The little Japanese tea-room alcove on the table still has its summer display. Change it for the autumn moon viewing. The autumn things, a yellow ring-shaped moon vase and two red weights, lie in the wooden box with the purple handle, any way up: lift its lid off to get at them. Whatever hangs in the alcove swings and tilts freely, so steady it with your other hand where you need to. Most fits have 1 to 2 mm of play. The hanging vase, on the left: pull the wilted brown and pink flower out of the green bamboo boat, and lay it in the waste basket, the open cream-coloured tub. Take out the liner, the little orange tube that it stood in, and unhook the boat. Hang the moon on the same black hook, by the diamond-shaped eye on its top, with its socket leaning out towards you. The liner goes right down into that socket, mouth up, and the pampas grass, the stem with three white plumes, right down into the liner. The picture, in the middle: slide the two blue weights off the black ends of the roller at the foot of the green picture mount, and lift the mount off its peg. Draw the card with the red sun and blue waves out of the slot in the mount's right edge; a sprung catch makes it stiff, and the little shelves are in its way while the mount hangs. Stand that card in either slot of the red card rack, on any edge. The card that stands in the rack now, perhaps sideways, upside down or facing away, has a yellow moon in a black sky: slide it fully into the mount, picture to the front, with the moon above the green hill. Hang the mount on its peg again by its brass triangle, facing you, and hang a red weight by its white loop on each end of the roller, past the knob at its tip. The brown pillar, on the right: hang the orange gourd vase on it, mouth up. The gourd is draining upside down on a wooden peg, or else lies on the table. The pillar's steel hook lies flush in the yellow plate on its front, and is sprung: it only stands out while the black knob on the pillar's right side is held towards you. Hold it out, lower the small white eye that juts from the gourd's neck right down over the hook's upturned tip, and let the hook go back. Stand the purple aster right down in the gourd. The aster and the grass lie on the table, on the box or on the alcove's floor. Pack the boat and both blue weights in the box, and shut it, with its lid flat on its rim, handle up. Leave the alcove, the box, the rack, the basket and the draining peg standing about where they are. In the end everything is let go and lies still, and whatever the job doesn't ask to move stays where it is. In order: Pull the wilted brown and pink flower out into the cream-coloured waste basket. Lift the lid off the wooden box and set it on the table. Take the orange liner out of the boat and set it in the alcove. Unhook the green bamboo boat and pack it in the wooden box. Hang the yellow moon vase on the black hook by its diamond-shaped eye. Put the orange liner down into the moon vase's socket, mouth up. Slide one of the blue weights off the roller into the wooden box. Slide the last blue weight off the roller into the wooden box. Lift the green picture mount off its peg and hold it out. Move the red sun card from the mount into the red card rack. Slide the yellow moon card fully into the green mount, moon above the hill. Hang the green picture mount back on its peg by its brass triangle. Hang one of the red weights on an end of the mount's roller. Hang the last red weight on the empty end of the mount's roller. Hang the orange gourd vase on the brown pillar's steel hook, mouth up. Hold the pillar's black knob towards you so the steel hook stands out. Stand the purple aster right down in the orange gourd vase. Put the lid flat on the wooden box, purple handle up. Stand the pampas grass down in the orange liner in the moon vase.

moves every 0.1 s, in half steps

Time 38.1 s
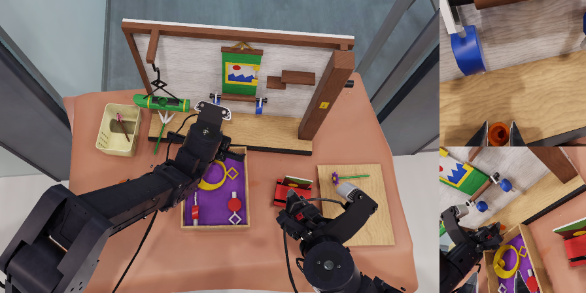C569 R532653286477553581570568475028 L498693336525570567593503463016

L502508500
L500504500
hold
hold
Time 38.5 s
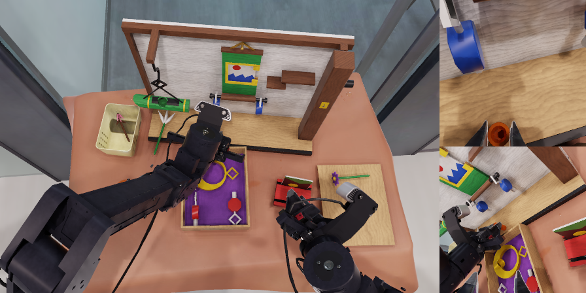C569 R532653286477553581570568475028 L498693336525570567592503462016

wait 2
L500502500500500500514
L500500500500500500513
L500500500498500500510
hold
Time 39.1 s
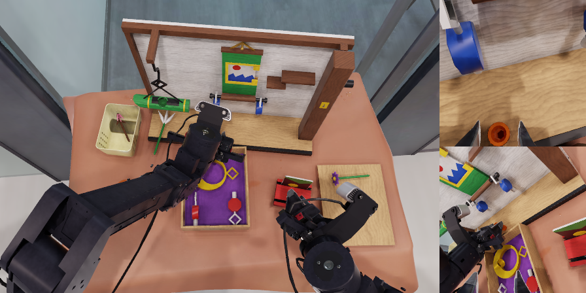C569 R532653286477553581570568475028 L498693336525570567592503462027

hold
hold
hold
hold
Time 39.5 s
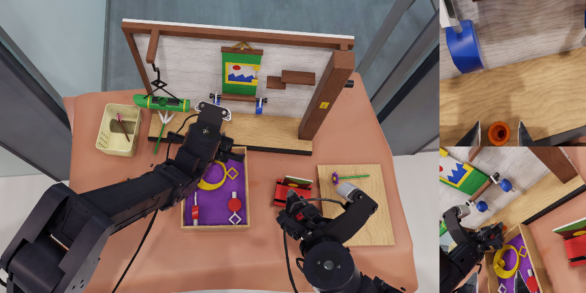C569 R532653286477553581570568475028 L498694336525570567592503462027

L493480478
L484462457
L492464468
L483460473500508504500
